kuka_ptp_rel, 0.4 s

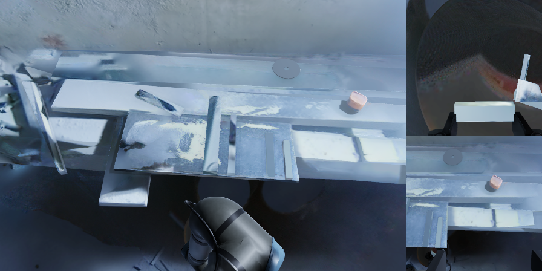R joints -73 -55 -111 -78 82 16, 379 -360 421, 47 -1 -88, -1 -100 1, 88. L joints -134 -193 -85 11 126 5, 346 -8 -528, 43 37 -82, -62 -53 -57, 62. Camera 73 -2 762, 53 4 -85, 5 -100 -2

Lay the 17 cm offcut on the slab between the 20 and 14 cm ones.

R: GRIP(87.6)
L: PTP_REL {A1 0.00, A2 0.13, A3 -0.09, A4 -0.20, A5 0.00, A6 0.01}
L: GRIP(85.7)
